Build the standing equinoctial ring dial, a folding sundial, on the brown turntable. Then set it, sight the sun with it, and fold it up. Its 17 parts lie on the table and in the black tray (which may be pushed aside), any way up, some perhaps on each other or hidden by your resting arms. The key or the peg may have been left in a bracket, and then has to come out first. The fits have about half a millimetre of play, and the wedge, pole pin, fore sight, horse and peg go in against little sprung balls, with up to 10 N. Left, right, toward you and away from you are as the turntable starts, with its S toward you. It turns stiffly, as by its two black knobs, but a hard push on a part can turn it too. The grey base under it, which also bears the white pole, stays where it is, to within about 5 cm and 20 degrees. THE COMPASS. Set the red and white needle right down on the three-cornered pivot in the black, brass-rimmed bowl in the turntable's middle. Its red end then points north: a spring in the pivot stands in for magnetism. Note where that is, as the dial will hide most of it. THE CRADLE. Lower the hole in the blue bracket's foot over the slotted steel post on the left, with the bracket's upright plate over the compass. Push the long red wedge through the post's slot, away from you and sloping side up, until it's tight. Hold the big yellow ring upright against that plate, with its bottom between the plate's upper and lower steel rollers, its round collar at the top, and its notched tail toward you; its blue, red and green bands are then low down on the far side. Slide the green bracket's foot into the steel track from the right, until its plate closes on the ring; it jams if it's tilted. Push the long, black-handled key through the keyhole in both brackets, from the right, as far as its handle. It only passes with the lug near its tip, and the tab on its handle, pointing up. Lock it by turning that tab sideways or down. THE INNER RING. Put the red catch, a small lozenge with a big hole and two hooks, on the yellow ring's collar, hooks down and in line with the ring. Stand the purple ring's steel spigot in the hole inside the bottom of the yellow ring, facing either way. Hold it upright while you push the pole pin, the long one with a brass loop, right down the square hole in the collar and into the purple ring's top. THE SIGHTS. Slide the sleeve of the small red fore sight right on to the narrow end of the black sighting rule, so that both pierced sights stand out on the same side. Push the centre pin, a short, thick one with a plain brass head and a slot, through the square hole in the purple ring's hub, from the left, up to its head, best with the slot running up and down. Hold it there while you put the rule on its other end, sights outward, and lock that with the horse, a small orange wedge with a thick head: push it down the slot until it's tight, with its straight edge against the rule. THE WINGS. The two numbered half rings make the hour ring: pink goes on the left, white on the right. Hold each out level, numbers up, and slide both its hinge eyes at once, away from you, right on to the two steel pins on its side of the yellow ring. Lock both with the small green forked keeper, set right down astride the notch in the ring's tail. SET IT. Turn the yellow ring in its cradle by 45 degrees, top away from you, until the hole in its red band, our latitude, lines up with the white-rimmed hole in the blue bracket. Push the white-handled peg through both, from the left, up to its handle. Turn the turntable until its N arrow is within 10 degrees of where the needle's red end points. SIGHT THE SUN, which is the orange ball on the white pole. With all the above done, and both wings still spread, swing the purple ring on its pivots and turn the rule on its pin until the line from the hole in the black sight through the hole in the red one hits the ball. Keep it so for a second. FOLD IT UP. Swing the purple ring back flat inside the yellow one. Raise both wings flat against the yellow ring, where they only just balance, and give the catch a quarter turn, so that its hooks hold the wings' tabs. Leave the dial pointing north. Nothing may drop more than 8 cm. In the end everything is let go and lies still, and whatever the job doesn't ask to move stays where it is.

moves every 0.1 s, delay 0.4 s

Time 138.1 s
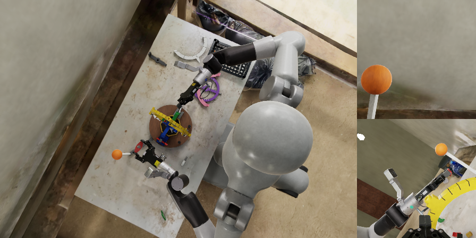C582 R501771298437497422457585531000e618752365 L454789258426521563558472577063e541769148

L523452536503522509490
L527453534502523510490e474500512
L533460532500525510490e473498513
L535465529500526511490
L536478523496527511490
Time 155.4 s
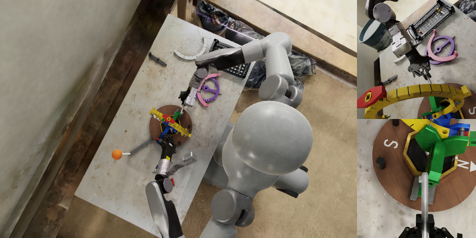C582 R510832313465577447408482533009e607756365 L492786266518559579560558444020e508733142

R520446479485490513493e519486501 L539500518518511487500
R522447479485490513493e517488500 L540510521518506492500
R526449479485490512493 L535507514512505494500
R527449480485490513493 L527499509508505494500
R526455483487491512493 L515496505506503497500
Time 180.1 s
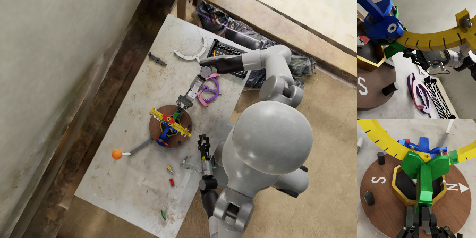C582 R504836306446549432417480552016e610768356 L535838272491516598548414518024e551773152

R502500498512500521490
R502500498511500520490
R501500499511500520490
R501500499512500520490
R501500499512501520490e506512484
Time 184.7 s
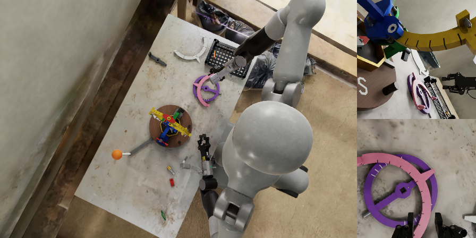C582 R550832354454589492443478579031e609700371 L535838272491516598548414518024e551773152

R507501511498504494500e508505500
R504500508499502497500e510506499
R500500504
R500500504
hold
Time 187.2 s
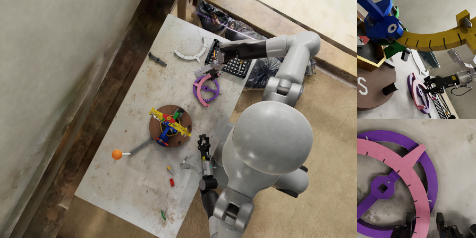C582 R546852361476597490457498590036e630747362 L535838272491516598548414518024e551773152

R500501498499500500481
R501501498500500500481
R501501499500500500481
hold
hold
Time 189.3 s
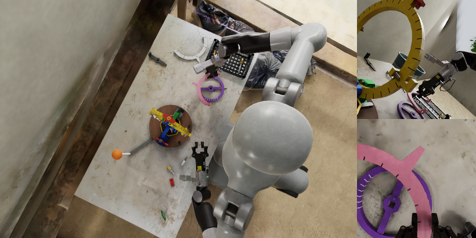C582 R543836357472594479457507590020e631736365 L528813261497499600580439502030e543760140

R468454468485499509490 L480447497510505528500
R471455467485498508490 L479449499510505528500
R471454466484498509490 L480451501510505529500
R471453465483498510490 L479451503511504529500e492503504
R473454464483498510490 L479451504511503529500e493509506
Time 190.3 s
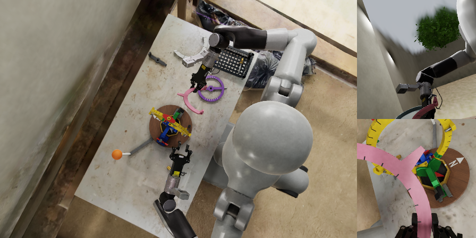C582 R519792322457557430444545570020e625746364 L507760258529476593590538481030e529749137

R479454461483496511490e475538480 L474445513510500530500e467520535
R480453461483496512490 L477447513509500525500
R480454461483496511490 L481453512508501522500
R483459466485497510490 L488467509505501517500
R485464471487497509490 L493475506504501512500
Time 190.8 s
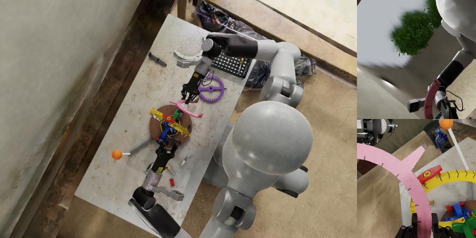C582 R508769302455523414432554550020e617763358 L495735263545481587558581488030e517756147

R489473479490498507490 L496486503502501507500
R491480485492499505490 L498492502501501504500e491490501
R494488492495499503490 L499497501e495490497
R496492495497499502490
R498495498
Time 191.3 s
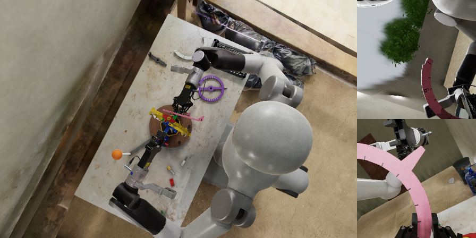C582 R500750285459492409421552531020e604776348 L488717267551487585530595497030e504758160

R499497499
R499498500
R499498500
R499498500
hold
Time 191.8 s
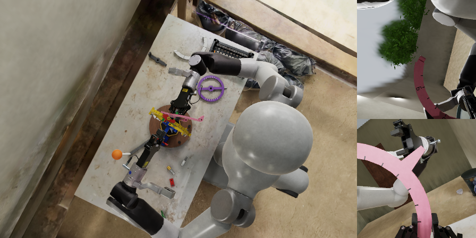C582 R498746282461484410419552526020e600779345 L487716267552487584528596497030e502755160

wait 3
L509500500499502501500
L518499500498504502500
L533497504498508503500
L544495507499511503500
L542490514504512501500
L535486520508512499500e488510528
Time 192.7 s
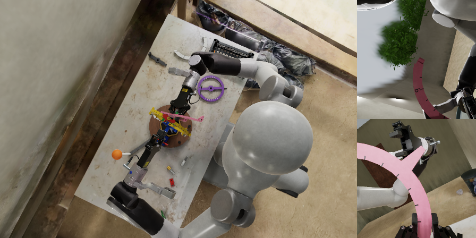C582 R498745282461484410418551526020e599779345 L489716267554488584527596496030e501755160

L525487519507509498500e490508524
L518491514504505499500
L513495512
L513497511
L510498507
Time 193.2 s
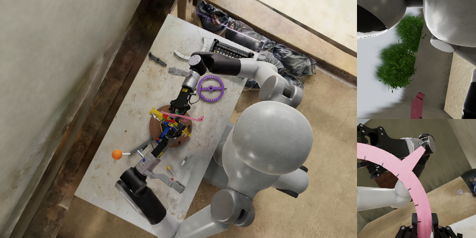C582 R498745282461484410418551526020e599779345 L507711274568485572525597497030e498757166

L508498505
L504499503
L503500501
hold
hold
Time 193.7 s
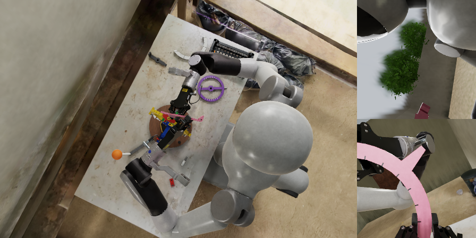C582 R498745282461484410418551526020e599779345 L512709279569482570526597499030e497759172

hold
hold
hold
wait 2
L500500500500500500469
L500500500500500500469
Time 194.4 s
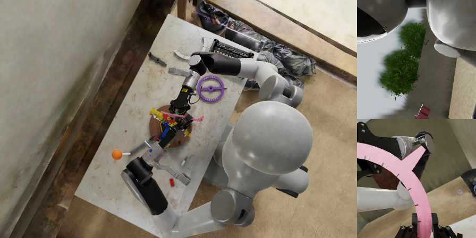C582 R498745282461484410418551526020e599779345 L513709279570482570526597499030e496760173

L500500500500500500480
L500500500500500500480
L500500500500500500480
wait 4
R500500500500500500517
R500500500500500500517
R500500500500500500514
hold
hold
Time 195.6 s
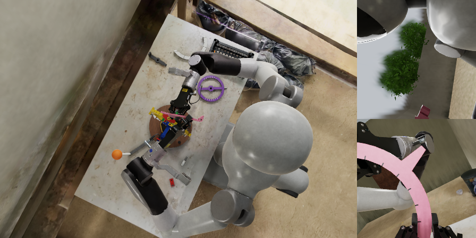C582 R498745282461484410418551526021e599779345 L513709279570482570526597499020e496760173

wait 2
R504501508
R507503516
R508506521
R507506521
R505505515
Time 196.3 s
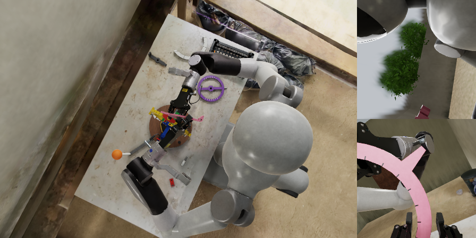C582 R498745282461483409418551526035e600779345 L513709279570482570526597499020e496760173

R503504509
R502503505
R501502503
R500502501
hold
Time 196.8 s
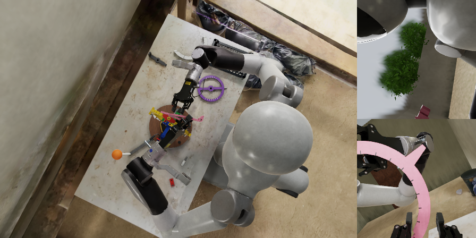C582 R501746290461483409418551526035e604777348 L513709279570482570526597499020e497760173

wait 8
L496506496498497498490
L491512493496495495490
L482525486493492492490
L475535479491490490490
L471543475489489488490
L469546473489489488490
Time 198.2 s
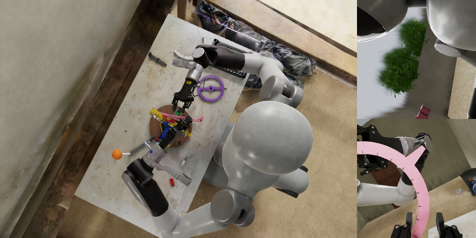C582 R502747291461484410418551526035e605776349 L512710278568482571528596497020e498759169

R500499492501500501500 L468547472489489488490e529488467
R499499483502499501500 L467547472489489488490e527489473
R500497465505497502500 L468547472489489487490
R499495453507497504500 L467548472488488487490
R500491444508498505500 L467548472488487487490
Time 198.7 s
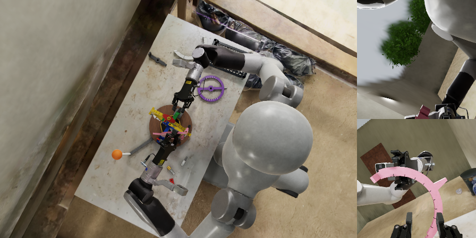C582 R501747290460484410418551527035e604776348 L499729267551484585546588489020e511755151

R500492440509498505500 L467547472488487487490e515488487
R496497439509500505500 L467547472487487487490e513491490
R491502440509504503500 L467547472487486486490
R486514448509507499500 L467547472487486486490
R481524455508509497500 L467547471487486486490
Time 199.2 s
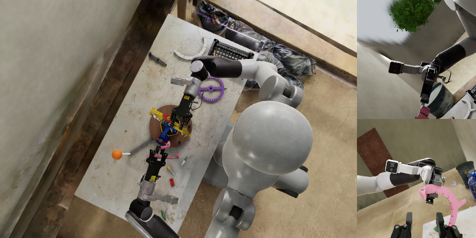C582 R500747270462494408416544532035e598780344 L482753253529494595567573484020e521747139

R479536466508511494500 L466546472486486486490
R480545473508512491500 L467547473486486486490
R482551481509512490500 L467546473487485486490
R486553484509511490500 L466545473487485486490
R489555489510510490500 L466545474486485486490
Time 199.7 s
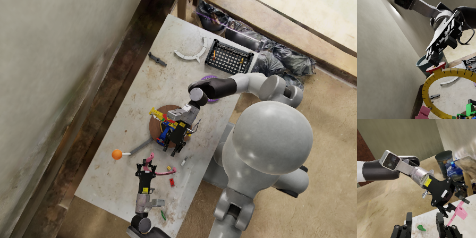C582 R491757246449512415423537551035e588786331 L465777239506513599586550488020e524742136

R493556491511510490500 L466545475486485487490
R497550494510509492500 L466544476487485487490e496521510
R501543494509507493500 L466544477488485487490e494524514
R501531497507505495500 L467544479488485487490
R502521497505503496500e498500498 L467545480488485487490
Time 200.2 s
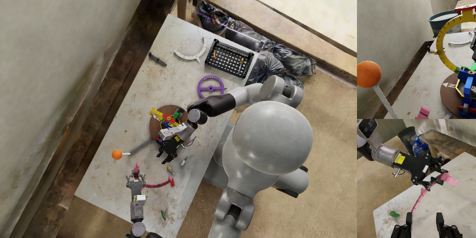C582 R481786239436537433444536574035e589791318 L448801225487540591597524504020e522743137

R501513499503502498500e496499504 L468545482488485487490
R500507499502501499500 L470547483488485487490
R499503500 L477542489489486488490
L484538494490487489490
Re495498508 L491529498494493494490
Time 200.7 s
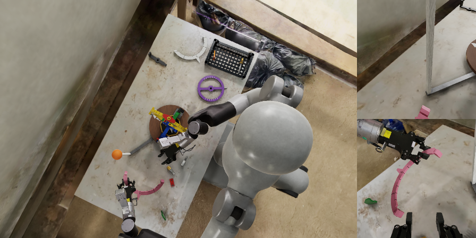C582 R481803238433552446456530584035e590792312 L431826212477565572596503527020e517753145

Re495498510 L497522501498498498490
L500515500
L501510500
L500505499
L500503499
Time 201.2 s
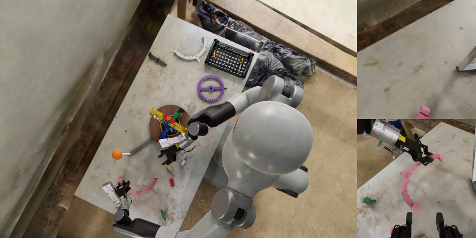C582 R481805238434553447457530585035e589792314 L423846207477580555589493546020e509761157

hold
hold
hold
L500503500
L500504500
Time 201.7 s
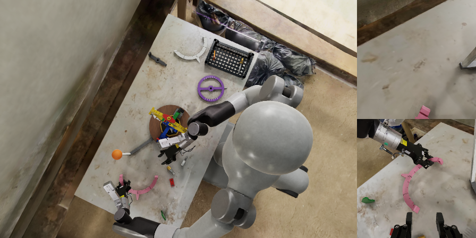C582 R481805238434553448457530585035e588791315 L423849207478580555588493546020e508762159

L500505500
L500505500
L500504500
L500503500
L500504500
L500505500501500500490
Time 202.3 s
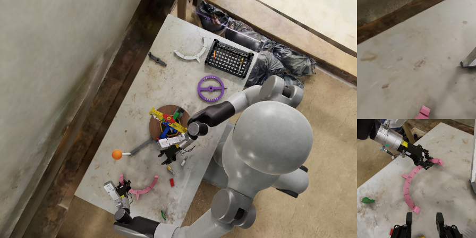C582 R481805238434553448457530585035e588791315 L423850207478580555588493546020e508763160

L500505500
L501504500
L501503501
L500504500
L500503500
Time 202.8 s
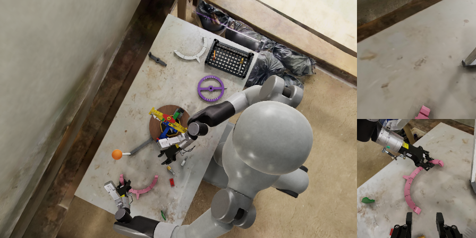C582 R481805238434553448457530585035e588791315 L423852207477580556588493546020e508764161

hold
hold
hold
hold
R500491503497501501510 L501501500500501500514
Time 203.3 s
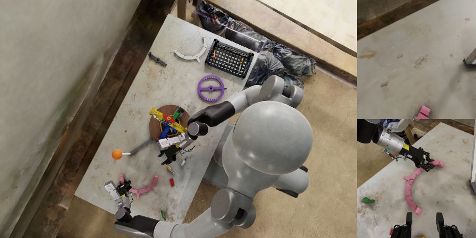C582 R481805238434553448457530585035e589791315 L423854207477580556588493546020e507764162

R499482506494502501510 L501501500500501500508
R498465513488502501506 L502494495500500500506
R497454518484503502500 L503488491
R495446525482504504500 L503485488
R497443525480503504500e508499507 L504485489
R499441526480501504500e507499508 L503489491
R502441526480500505500 L502493494
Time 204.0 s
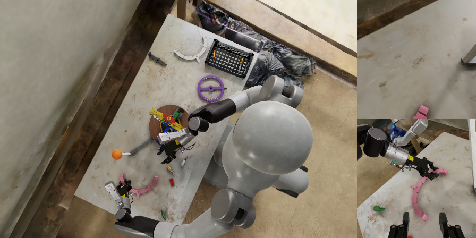C582 R480794241432545443458540582045e590792316 L424853207478580556589493545028e508763161

R507441527479498505500 L501497497
R511443527478497504500 L500498498
R509456540484502505500
R507467550488506507500e520497515
R506497555495510503500e534494519
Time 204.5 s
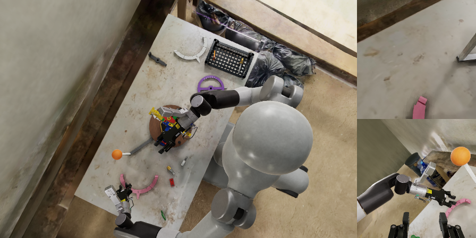C582 R480764253429516431455565562045e595791318 L425847203478580556589493545028e510761155

R506523557502513499500
R507539549505514496500
R508547542507513494500
R512548534508510492500
R515548530509509492500
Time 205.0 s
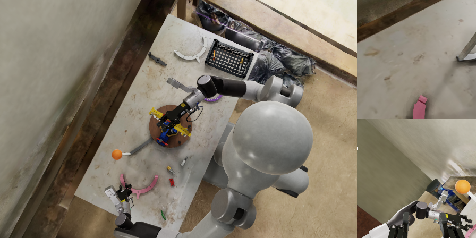C582 R484749276423495436453573550045e604790321 L425847202478580556589493545028e510760155

R517545526509507492500
R518544523509506492500
R519543524510506493500
R522545524511506492500
R525549527515506490500e528483499
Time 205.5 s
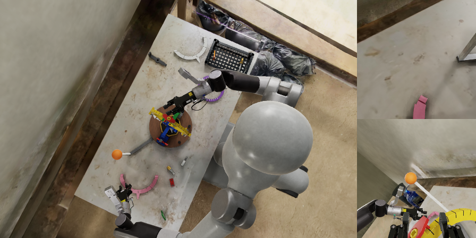C582 R489771296412511454473568568045e624785324 L425847202478580556589493546028e511760155

R528552529518506490500e527482499
R532548529519505490500
R536548528520504489500
R540545526520502489500
R543543523519501488500
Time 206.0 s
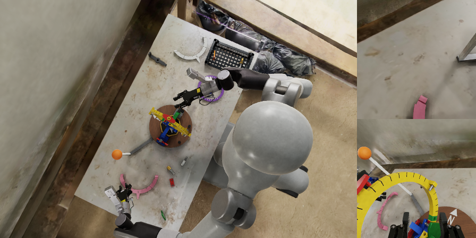C582 R499795310411533469491552585045e638776326 L425847202478580556589493546028e511760155

R548540520516500487500
R552536516512499487500
R557532514508499487500
R559529511506499487500
R560526514506498486500
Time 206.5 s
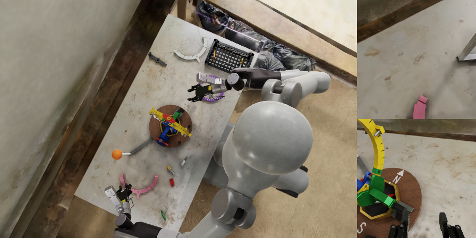C582 R518818324418557491503519598045e650763329 L425847202478580556589493546028e511760155

R560523518506497486500e516466497
R553518523505496486500e511471498
R548515525504497487500
R534509521503497490500
R525507515501497491500
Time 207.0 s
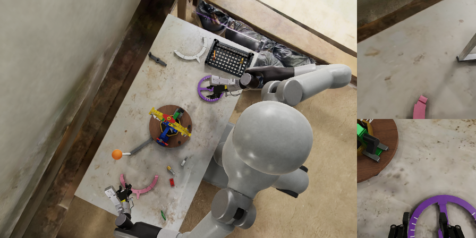C582 R546833333433575499502504600045e660746330 L425847202478580556589493546028e511760155

R515504510501497495500
R509502506501498497500e502500495
R505501502e502503493
R501499502
hold
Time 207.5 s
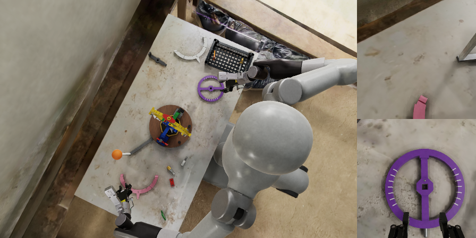C582 R564839342448585499497499600045e663736331 L425847202478580556589493546028e511760155

hold
hold
R491503500499500500512
R482506500499501501512
R470514501500500501508
R464521499
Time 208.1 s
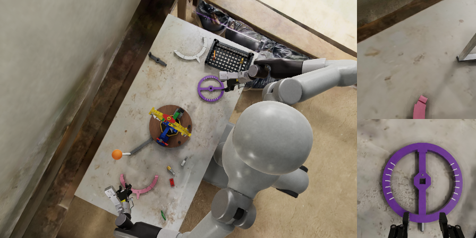C582 R566839343450586499495498600045e663737331 L425847202478580556589493546028e511760155

R469519500
R478517501499499501500
R487516501
R489514501e490517499
R492511500e493514497
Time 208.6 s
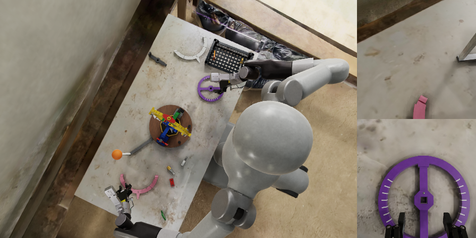C582 R555846343450587498496500600056e657748335 L425847202478580556589493546028e511760155

R494508500
R497504500500501500460
R499501500500501500460
R500500500500500500460
R500500500500500500467
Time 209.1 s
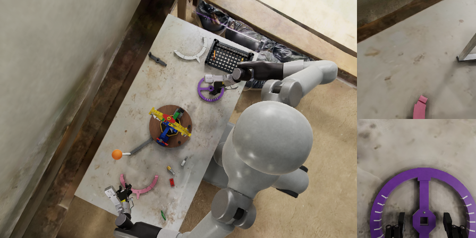C582 R549853343450586497495500600056e651756336 L425847202478580556589493546028e511760155

R500500500500500500467
R500500500500500500467
hold
hold
hold
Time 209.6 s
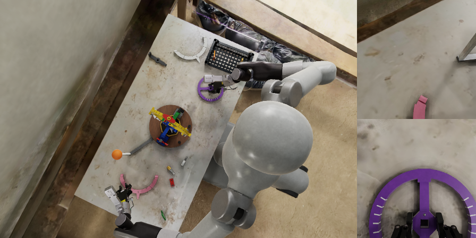C582 R549854343450586498496500600034e651757336 L425847202478580556589493546028e511760155

hold
R500492500 L504494505503502501500
R500483500 L508487509505505502500
R499475500 L517475514508509503500
R500473500 L523465519511511504500
R498467498499496504490 L528460520513513505500
R497462497497494509490 L530457521514514505500
R495453496495492516490 L531457522514514504500
R493446493492491520490 L531456523514515505500
R491445491492492523490 L531457524514515505500
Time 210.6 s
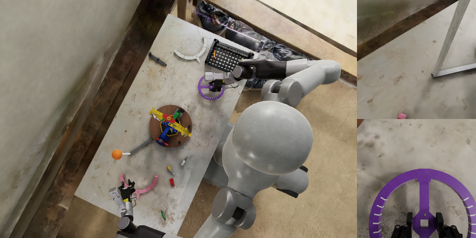C582 R548843343448586497495501600034e654752336 L433834210482569570595492532028e515757149

R488445491492492525490e511499476 L530457524515514505500
R487448489493492525490e506508479 L530457526515514505500
R484448490495492526490 L530458527515514505500
R482447485496490526490 L530458529515514505500
R480447483498488526490 L530458531515513505500
